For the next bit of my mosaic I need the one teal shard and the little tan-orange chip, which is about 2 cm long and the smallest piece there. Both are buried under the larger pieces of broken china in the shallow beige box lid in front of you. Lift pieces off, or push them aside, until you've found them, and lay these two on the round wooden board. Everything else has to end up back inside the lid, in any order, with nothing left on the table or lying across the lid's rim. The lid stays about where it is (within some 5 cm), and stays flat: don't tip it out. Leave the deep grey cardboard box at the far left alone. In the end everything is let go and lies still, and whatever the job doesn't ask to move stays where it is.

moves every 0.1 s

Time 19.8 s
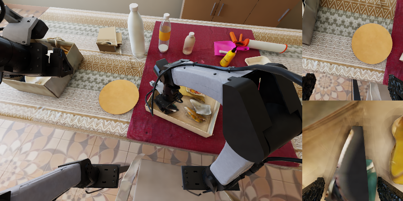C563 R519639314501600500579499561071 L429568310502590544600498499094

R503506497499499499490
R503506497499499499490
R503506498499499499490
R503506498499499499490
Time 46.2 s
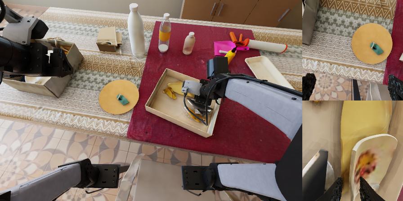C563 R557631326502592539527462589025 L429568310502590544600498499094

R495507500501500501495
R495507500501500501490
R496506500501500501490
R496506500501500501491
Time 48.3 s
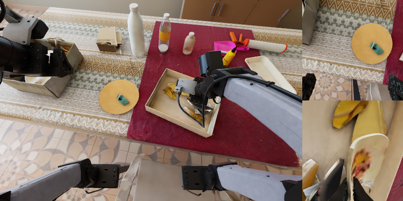C563 R545623321501593537524464590009 L429568310502590544600498499094

R471496493504512492500
R473497496506513492500
R472498497506513492500
R471499498506513492500
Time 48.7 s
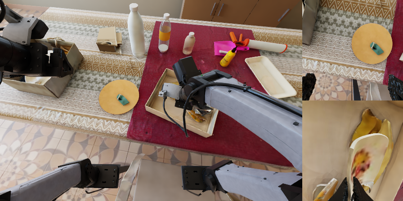C563 R533624316508593537525462589009 L429568310502590544600498499094

R470499499506514491500
R470496501507513492500
R469497501508513492500
R470499500509513492500
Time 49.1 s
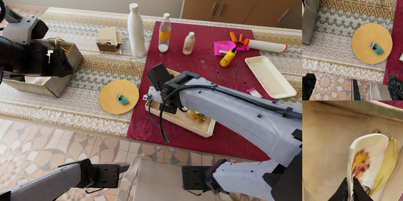C563 R520625313516592537527460587009 L429568310502590544600498499094

R473501499508512492500
R483509503508510495500
R494514507508508497500
R499516510508506499500
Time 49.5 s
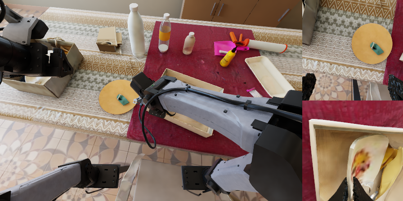C563 R513629311521591537530458586009 L429568310502590544600498499094

R500517511508504499500
R501517511507503498500
R501515511507503498500
R501513510507502498500
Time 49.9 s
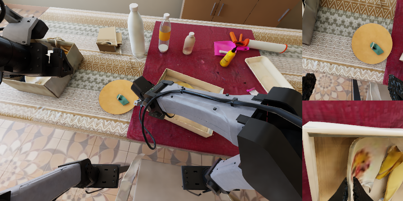C563 R513633311521591537531458586009 L429568310502590544600498499094

R502511509507502498500
R503511509507502498500
R503512507506502498500
R504509505505502497500
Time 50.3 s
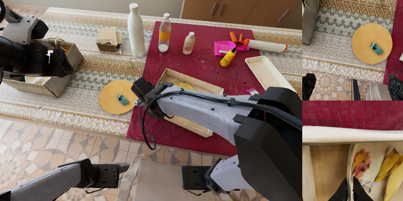C563 R513634312521589540531455584009 L429568310502590544600498499094

R505507503503502497500
R505507503503502497500
R505507503503502497500
R505507503503502497530
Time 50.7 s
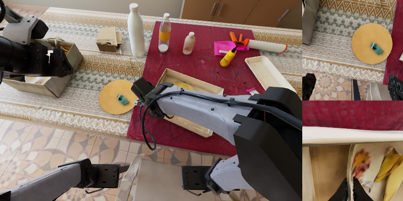C563 R513634313521589540531455584015 L429568310502590544600498499094

R505507503503502497530
R505507502502502497517
R503511495498500498500
R502511494497500498500
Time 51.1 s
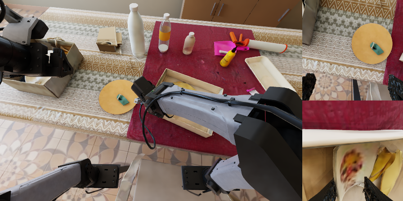C563 R514633315522587544532451581037 L429568310502590544600498499094

R502511494497500498500
R502511494497500498500
R502511494497500498500
R502511494497500498500
R502511494497499498500
R502511494497499498500
R502511494497499498500
R502511493497499498500
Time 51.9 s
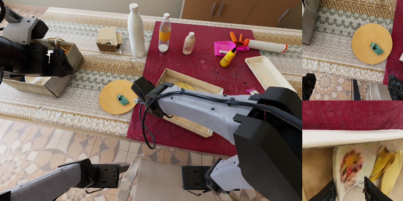C563 R514633315522587545533450580037 L429568310502590544600498499094

R502511493497499498500
R502510493497499498500
R502510493496499497500
R502510492496499497500
R501496487496500497500
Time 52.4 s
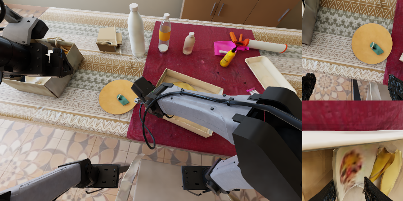C563 R514633315522586545533450580037 L429568310502590544600498499094

R499483482496500497500
R503467484495499497500
R507453488495498497500
R518455504492499503540
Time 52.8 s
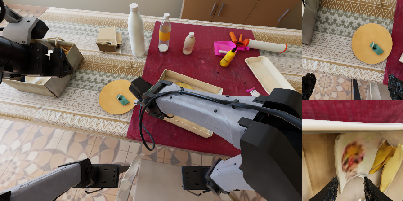C563 R514629311525588539531454583048 L429568310502590544600498499094

R526462518489499508540
R524474519491499507536
R525484519489498508518
R521489519488497509509
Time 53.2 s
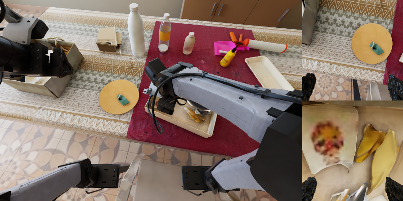C563 R524625317521594528537466586094 L429568310502590544600498499094

R521491522488498511500
R527494526487499510500
R526497523485498511500
R524496521486497511500
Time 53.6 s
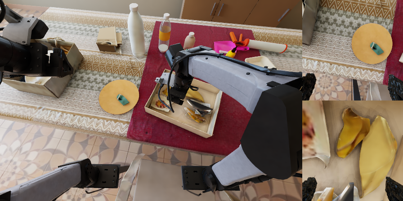C563 R534626325513598515544481588094 L429568310502590544600498499094

R521495518488497510500
R517494513489497509500
R512493510491497508500
R510493508492497507500
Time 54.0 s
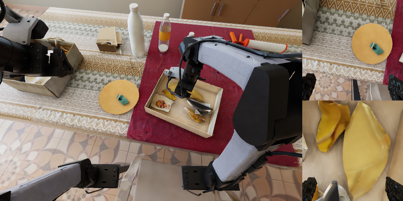C563 R541627330506600504546494589094 L429568310502590544600498499094

R509492505493498506500
R507491504494498505500
R506491504495498504500
R506492504496499504500
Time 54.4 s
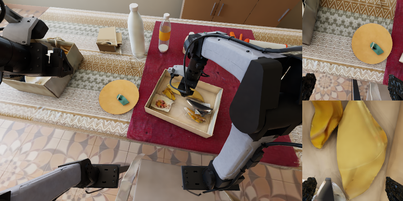C563 R543627332502600499546500589094 L429568310502590544600498499094

R505492503497499504500
R504491504500500502500
R503489506502501501500
R501489506
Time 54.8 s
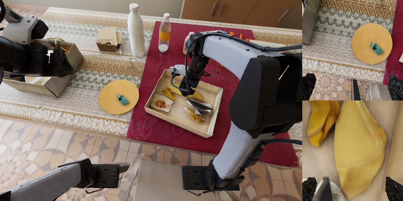C563 R544628332502600498546501589094 L429568310502590544600498499094

R501489506
R501489506
R501489506
R501489506
R502491504
R502493501
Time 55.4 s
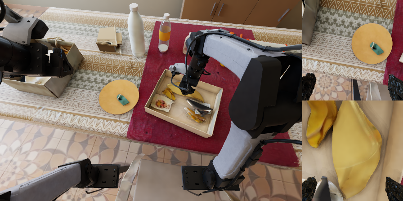C563 R544627333501600499546500589094 L429568310502590544600498499094

R502494501
R502493501
R502494501
R502493501
R502494501
R502493501
R502494501
R502494501
R502494501
R505506504505508502500
R508519507509515502500
R508532503507516502500
R506530503506513502500
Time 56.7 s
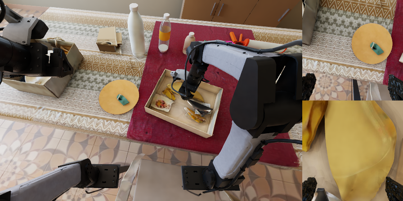C563 R546636330502600498554501584094 L429568310502590544600498499094

R502521509507509502500
R501517509506507502500
R500521503503504502500
R500524500501501501500
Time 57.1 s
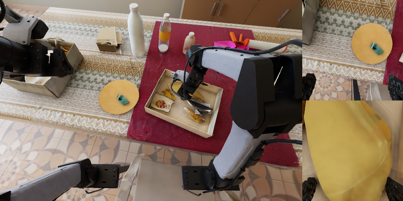C563 R547639332502600503558497581094 L429568310502590544600498499094

R499523497
R499526495
R499528494498499501500
R499523493
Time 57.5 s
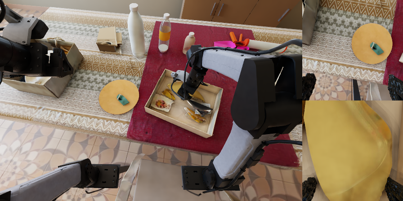C563 R547639332501600504559496581094 L429568310502590544600498499094

R499518492497499501500
R500518492497499501500
R499518492497499501500
R499518492497499501500
R500518492497499500500
R499518492497499500494
R500518492497499500494
R500518493497499500488
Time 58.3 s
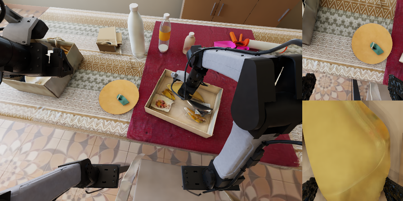C563 R546639332500600503559498581087 L429568310502590544600498499094

R501518494498500500488
R502517495499499499488
R502517497499499498488
R503517497499499498494
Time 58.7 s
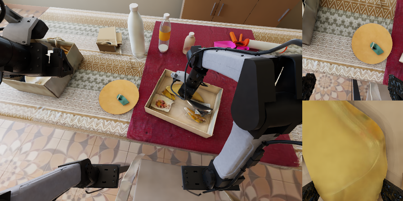C563 R546639331499600502559499581079 L429568310502590544600498499094

R503517497499499498494
R503517497499500498494
R503517497499500498504
R503517497
R503517497
R503517497
R503517497
R503517497
R503501496
R503484495
R501465493498500498500
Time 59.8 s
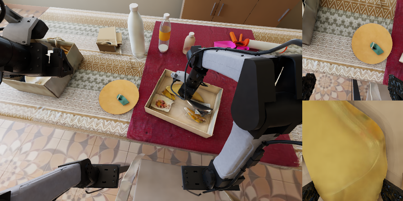C563 R546639331499600501559500581079 L429568310502590544600498499094

R499446490
R490449479
R483461468500500498500
R476473457
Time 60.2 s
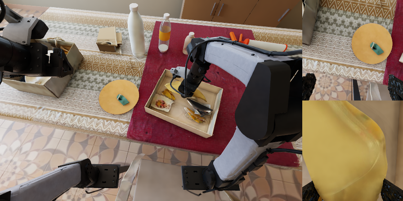C563 R542628327499600500558501582079 L429568310502590544600498499094

R473485454498500498500
R475490455498502498500
R476490459499503499500
R485488472501503499500
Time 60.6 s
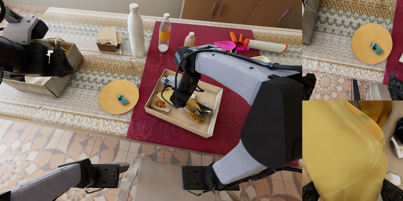C563 R533628314500600495556504583079 L429568310502590544600498499094

R488497480503503500500
R490507485503502500500
R489512486504501500500
R490512495505500501500
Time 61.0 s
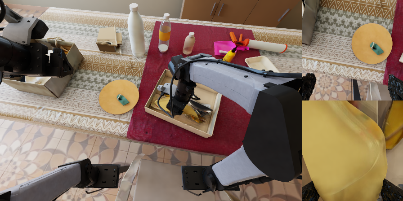C563 R530632306502600492557506582079 L429568310502590544600498499094

R493508504507501502500
R497506508507501502500
R497506507505501501500
R498507505504500501500
